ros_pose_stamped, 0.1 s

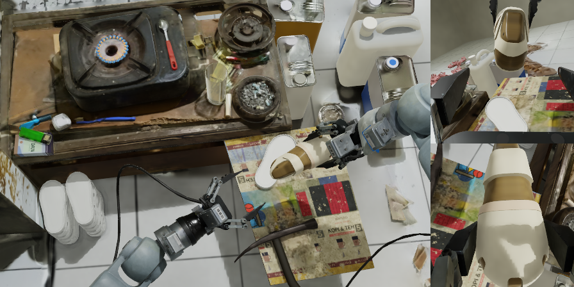R 566 -233 213, 3 60 -80, 82 44 36, 64. L 499 -94 191, 51 -86 -1, -82 -49 -29, 88. Camera 138 14 1405, 36 -2 -93, -6 -100 0
right_pose: {position: {x: 0.5657, y: -0.2329, z: 0.2132}, orientation: {x: -0.445, y: -0.838, z: -0.285, w: 0.133}}
right_gripper: {position: 0.0641}
left_pose: {position: {x: 0.4990, y: -0.0939, z: 0.1914}, orientation: {x: 0.561, y: -0.439, z: 0.655, w: 0.252}}
left_gripper: {position: 0.0880}

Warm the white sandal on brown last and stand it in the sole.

right_pose: {position: {x: 0.5657, y: -0.2329, z: 0.2132}, orientation: {x: -0.446, y: -0.838, z: -0.286, w: 0.132}}
right_gripper: {position: 0.0234}
left_pose: {position: {x: 0.5029, y: -0.1004, z: 0.1955}, orientation: {x: 0.537, y: -0.453, z: 0.664, w: 0.255}}
left_gripper: {position: 0.0881}
